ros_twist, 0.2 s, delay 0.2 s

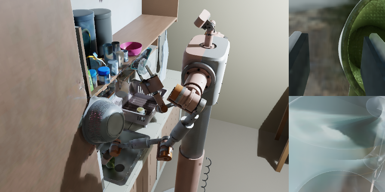R 380 -19 689, 58 -16 80, -81 5 59, 68. L 527 282 97, 40 -14 -90, -19 -98 7, 26. Camera -158 1287 1452, 31 -77 -56, -93 -37 0

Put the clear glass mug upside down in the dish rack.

right_twist: {linear: {x: -0.019, y: -0.008, z: 0.036}, angular: {x: 0.00, y: 0.00, z: 0.00}}
right_gripper: {position: 0.052}
left_twist: {linear: {x: -0.010, y: 0.005, z: 0.264}, angular: {x: -0.11, y: -0.39, z: -0.08}}
left_gripper: {position: 0.043}
